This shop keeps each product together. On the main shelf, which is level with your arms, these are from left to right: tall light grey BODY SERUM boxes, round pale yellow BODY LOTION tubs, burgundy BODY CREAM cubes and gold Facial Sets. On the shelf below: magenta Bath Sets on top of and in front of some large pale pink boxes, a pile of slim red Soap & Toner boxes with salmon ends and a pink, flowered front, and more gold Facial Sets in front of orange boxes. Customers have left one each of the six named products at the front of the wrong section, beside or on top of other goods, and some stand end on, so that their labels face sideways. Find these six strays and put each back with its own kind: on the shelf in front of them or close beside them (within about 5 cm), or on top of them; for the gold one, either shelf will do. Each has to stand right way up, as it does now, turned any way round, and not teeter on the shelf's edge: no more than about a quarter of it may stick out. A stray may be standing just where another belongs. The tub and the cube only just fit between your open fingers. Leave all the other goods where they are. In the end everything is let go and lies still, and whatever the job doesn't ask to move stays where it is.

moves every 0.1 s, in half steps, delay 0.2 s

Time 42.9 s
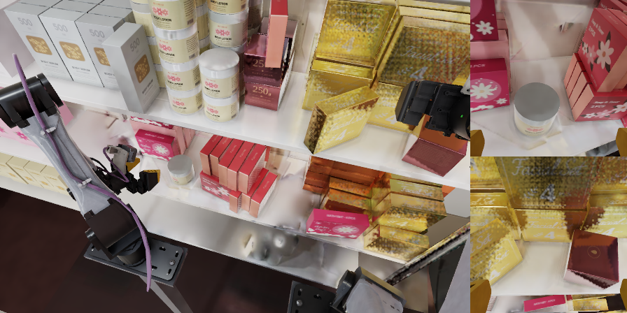C552 R585577334526553581595498470093 L435679378561532572579482442092

L492574537521500520500
L490552527519498518500
L492552527519498518500
L492556529521498518500
L495566530521498518500
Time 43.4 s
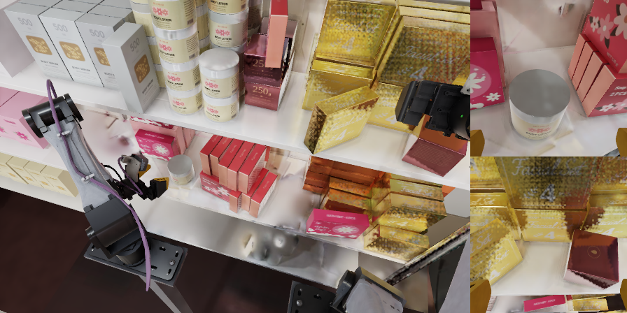C552 R585577334526553581595498470093 L438694383564529571576485437092

L502566524518496516500
L499552521516494515500
L493540522518494516500
L487530522516492517500
L487522524516494517500
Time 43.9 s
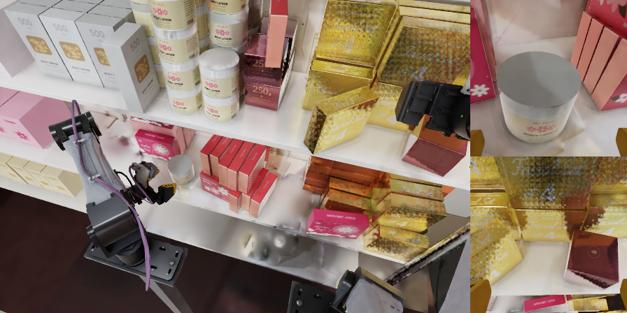C552 R585577334526553581595498470093 L442707386567525569573488433092

L491514521514494515500
L492510520514494515500
L492510516513494513500
L492512516513494513500
L489512515511494514500
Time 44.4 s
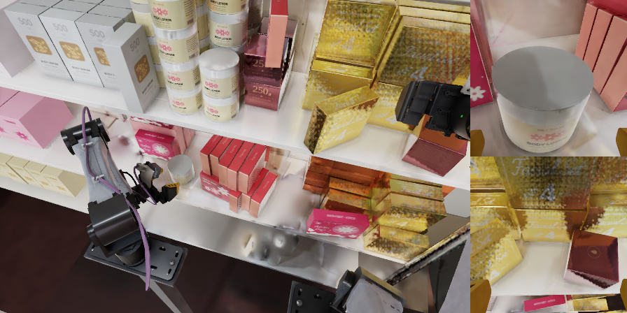C552 R585577334526553581595498470093 L443711390569523568572490431092

L491510514511494514500
L488506511511492514500
L487506505510492514500
L484504502510490514500
L484504502510490514500
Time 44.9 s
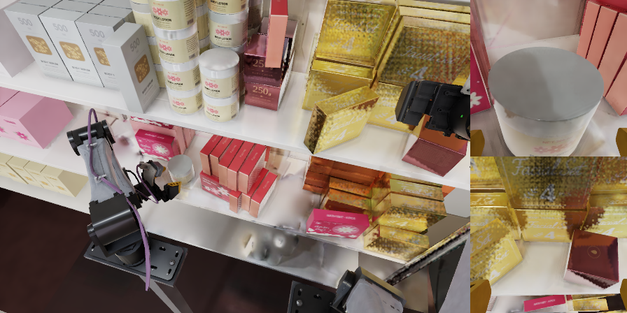C552 R585577334526553581595498470093 L444712392571522567570490429092

L484504502510490514500
L484504502511490514500
L484504502510490514500
L484502504509490512500
L487498507507492511500
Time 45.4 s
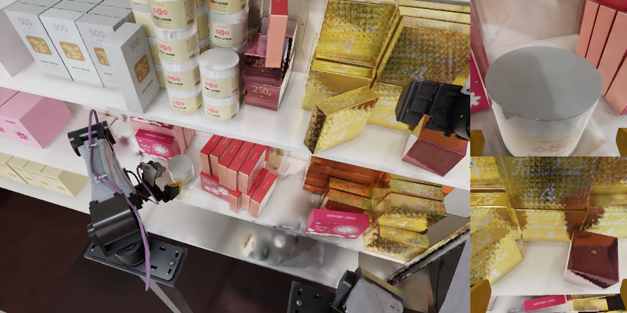C552 R585577334526553581595498470093 L445713392570522568571493430092

L489498507506496507500
L494500501
L496500499
hold
hold
